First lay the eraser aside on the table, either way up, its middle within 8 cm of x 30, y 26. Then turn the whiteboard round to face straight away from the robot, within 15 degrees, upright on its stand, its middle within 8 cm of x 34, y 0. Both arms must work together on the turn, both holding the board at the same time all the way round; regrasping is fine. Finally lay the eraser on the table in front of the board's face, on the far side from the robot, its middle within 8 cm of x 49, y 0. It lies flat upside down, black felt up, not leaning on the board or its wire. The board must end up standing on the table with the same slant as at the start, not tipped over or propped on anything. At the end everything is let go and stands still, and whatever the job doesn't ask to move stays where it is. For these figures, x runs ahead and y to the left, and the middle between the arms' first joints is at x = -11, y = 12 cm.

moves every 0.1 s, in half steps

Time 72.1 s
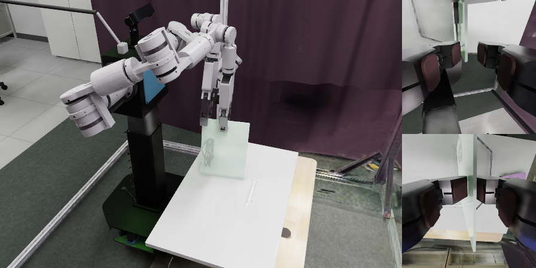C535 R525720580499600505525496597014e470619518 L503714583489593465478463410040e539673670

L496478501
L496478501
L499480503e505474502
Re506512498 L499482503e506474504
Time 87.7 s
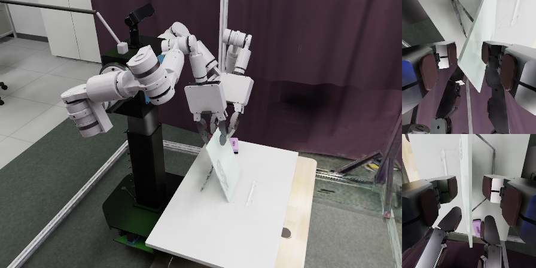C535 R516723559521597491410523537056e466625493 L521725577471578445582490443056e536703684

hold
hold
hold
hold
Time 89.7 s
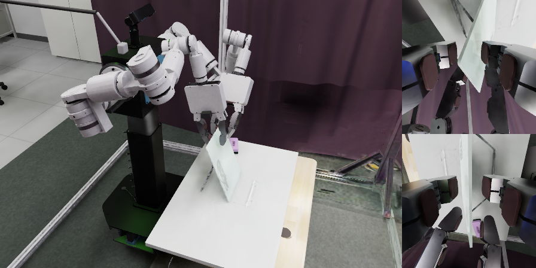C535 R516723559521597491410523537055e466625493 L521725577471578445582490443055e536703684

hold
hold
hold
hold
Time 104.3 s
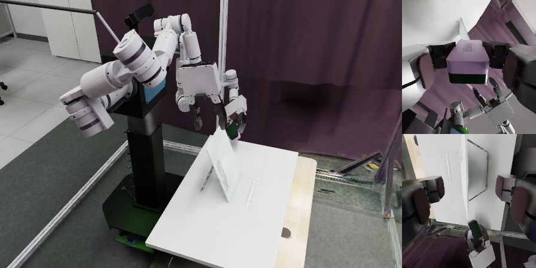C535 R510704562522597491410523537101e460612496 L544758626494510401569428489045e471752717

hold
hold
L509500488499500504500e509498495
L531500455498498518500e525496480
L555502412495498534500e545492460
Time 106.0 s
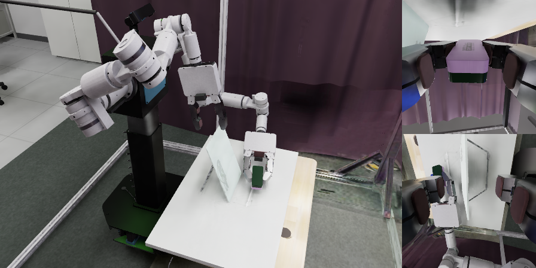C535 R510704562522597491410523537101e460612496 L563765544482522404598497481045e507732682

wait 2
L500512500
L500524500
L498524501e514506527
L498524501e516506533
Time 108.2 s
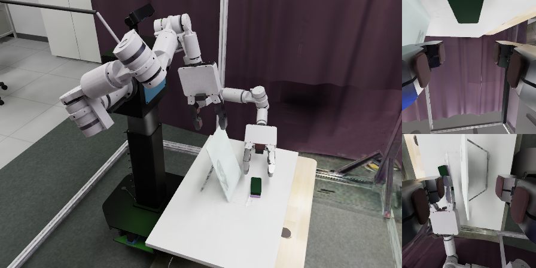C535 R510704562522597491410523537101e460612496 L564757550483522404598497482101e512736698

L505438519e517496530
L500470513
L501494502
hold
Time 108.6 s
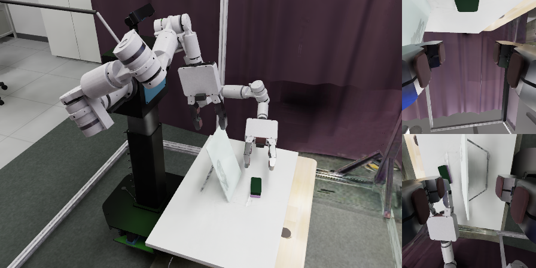C535 R510704562522597491410523537101e460612496 L565751552483522404598496482101e514735702

hold
hold
hold
hold
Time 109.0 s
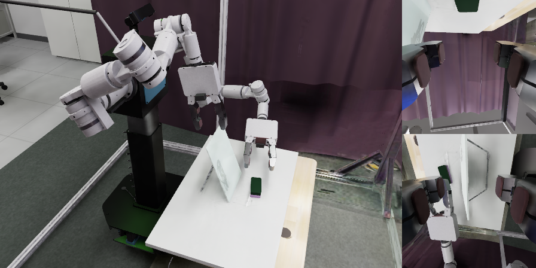C535 R510704562522597491410523537101e460612496 L565751552483522404598497482102e514735702

hold
hold
hold
hold
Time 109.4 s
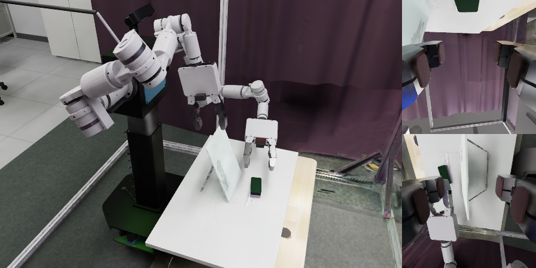C535 R510704562522597491410523537101e460612496 L565751552483522404598497482102e514735702

hold
hold
hold
hold
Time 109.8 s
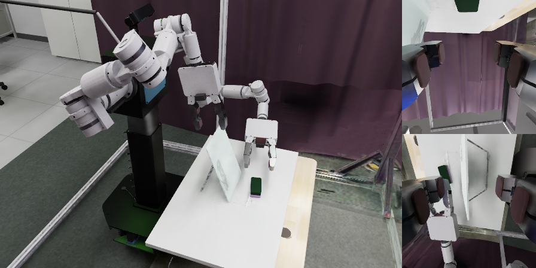C535 R510704562522597491410523537101e460612496 L565751552483522404598497482101e514735702

hold
hold
hold
hold
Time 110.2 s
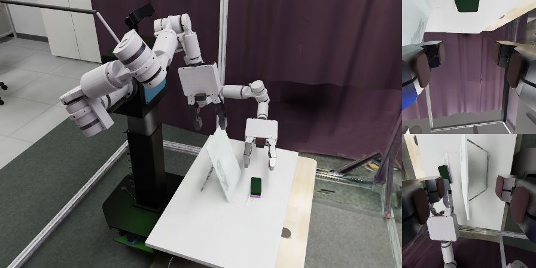C535 R510704562522597491410523537101e460612496 L565751552483522404598497482101e514735702

hold
hold
hold
hold
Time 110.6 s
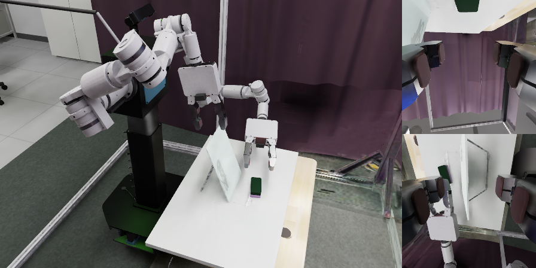C535 R510704562522597491410523537101e460612496 L565751552483522404598497482101e514735702

hold
hold
hold
hold
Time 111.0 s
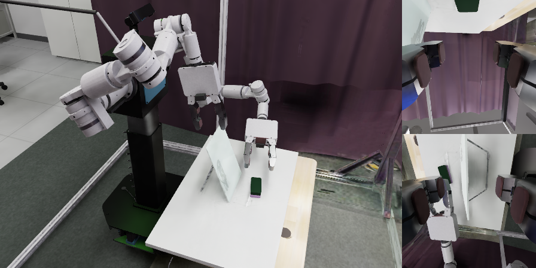C535 R510704562522597491410523537101e460612496 L565751552483522404598497482100e514735702

hold
hold
hold
hold
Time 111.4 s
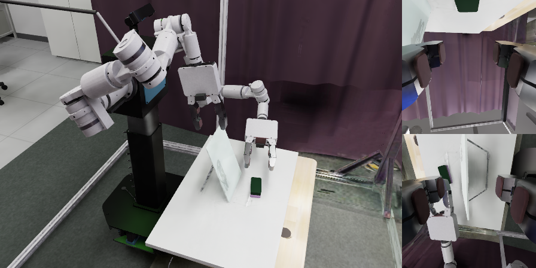C535 R510704562522597491410523537101e460612496 L565751552483522404598497482100e514735702

hold
hold
hold
hold
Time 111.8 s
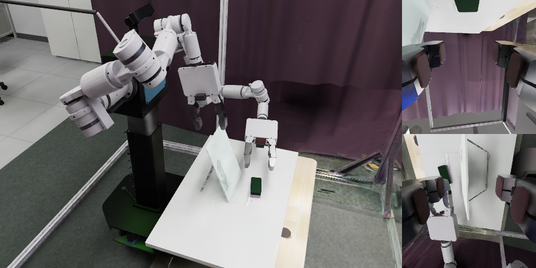C535 R510704562522597491410523537101e460612496 L565751552483522404598497482101e514735702

hold
hold
hold
hold
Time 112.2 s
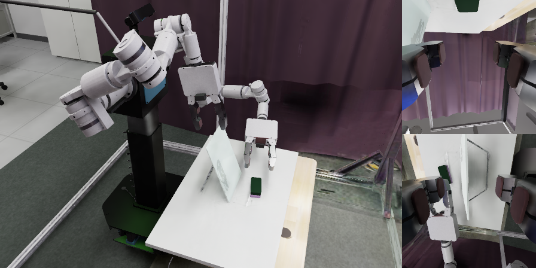C535 R510704562522597491410523537101e460612496 L565751552483522404598497482101e514735702

hold
hold
hold
hold
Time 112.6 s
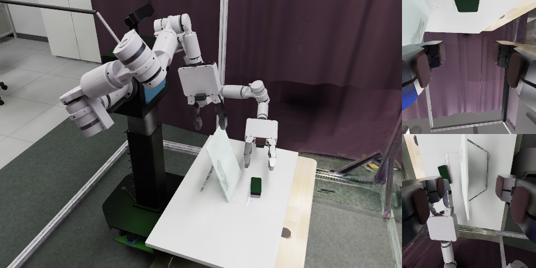C535 R510704562522597491410523537101e460612496 L565751552483522404598497482101e514735702

hold
hold
hold
hold
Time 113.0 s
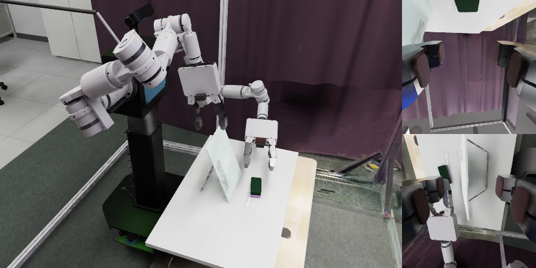C535 R510704562522597491410523537101e460612496 L565751552483522404598497482102e514735702

hold
hold
hold
hold
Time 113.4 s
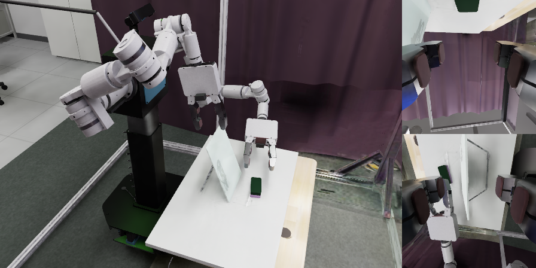C535 R510704562522597491410523537101e460612496 L565751552483522404598497482101e514735702

hold
hold
hold
hold
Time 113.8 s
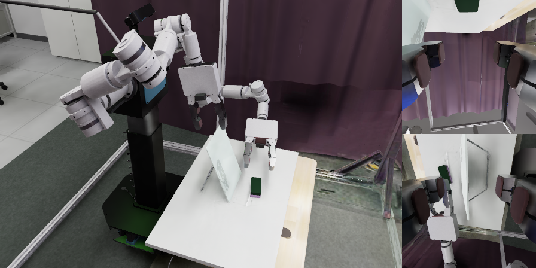C535 R510704562522597491410523537101e460612496 L565751552483522404598497482101e514735702

hold
hold
hold
hold
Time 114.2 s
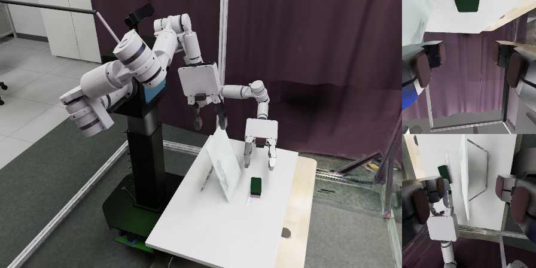C535 R510704562522597491410523537101e460612496 L565751552483522404598497482100e514735702

hold
hold
hold
hold
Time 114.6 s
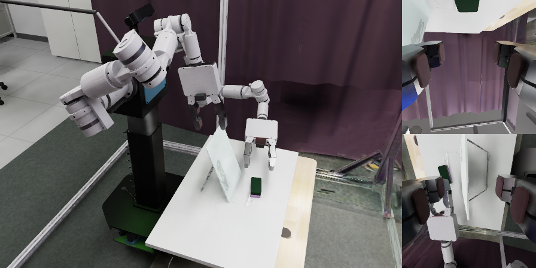C535 R510704562522597491410523537101e460612496 L565751552483522404598497482101e514735702

done
